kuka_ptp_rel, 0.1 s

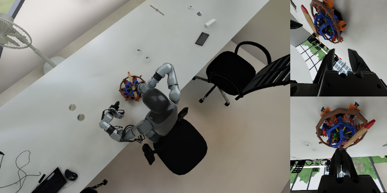R joints -117 -53 93 -36 -19 15 76, 265 -38 177, 47 -1 -88, 7 100 3, 0. L joints -36 60 11 11 47 -85 -39, 285 165 154, 42 -63 -65, 12 75 -65, 33. Camera -76 196 1235, 23 -20 -95, -68 -74 -1

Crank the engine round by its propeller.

L: PTP_REL {A1 -0.08, A2 0.03, A3 -0.01, A4 0.10, A5 0.08, A6 -0.04, A7 0.03}
L: GRIP(33.3)
